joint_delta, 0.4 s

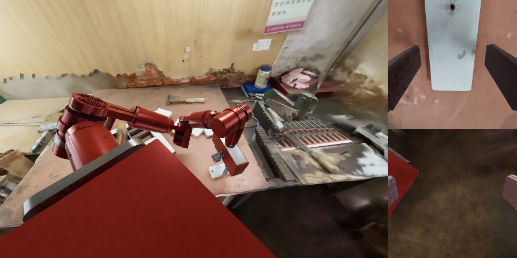R joints 165 -53 -104 -110 85 149 18, 369 -404 144, 22 4 -97, 61 -79 10, 94. L joints -136 -99 157 -111 -51 128 110, 359 136 46, 0 1 -100, 45 90 1, 59. Torso joints 578. Base. Head 46 47. Camera 95 42 559, 48 48 -74, 71 -70 1

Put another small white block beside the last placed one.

L449486380544457547276514 E500499
